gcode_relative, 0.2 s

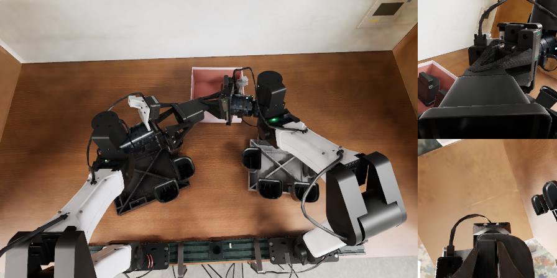R 396 30 243, 22 97 -15, -34 -7 -94, 12. L 355 89 249, 48 -87 -9, -82 -49 30, 88. Camera 66 22 794, 37 -1 -93, -4 -100 -1

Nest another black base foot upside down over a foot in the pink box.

T1 G91 G1 X11.0 Y-9.2 Z2.3 A-0.9 B-1.3 C-1.3 S0.0
T2 G91 G1 X-7.5 Y11.0 Z-0.6 A0.3 B0.9 C1.1 S95.1
